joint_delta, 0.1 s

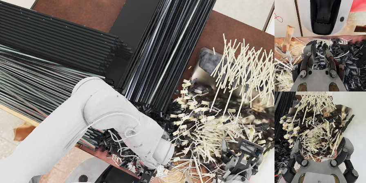R joints -89 -73 90 -126 -75 0 63, 461 -241 248, 81 13 -57, 18 -98 3, 120. L joints 169 99 -129 -88 72 -36 17, 189 -13 82, -41 -5 -91, -13 99 0, 17. Camera 224 31 1216, 20 14 -97, 56 -83 0

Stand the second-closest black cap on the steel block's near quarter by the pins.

L514498491507459497465487
